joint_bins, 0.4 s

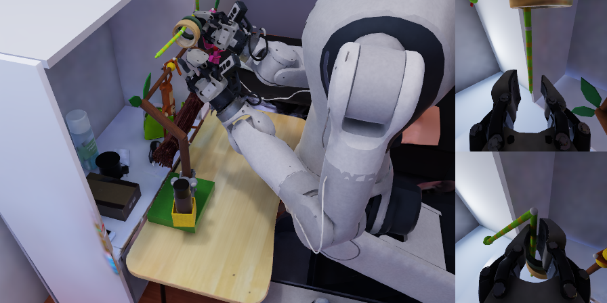R joints -98 -66 60 -126 0 -6 -33, 437 -133 486, 89 4 46, 46 5 -89, 9. L joints 90 -83 -42 -97 -148 25 -54, 401 29 461, 71 -11 69, 70 6 -71, 30. Camera 53 802 957, 22 -69 -69, -95 -30 0

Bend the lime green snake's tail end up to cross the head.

130 126 129 130 128 129 127 0 128 124 127 126 122 126 129 60
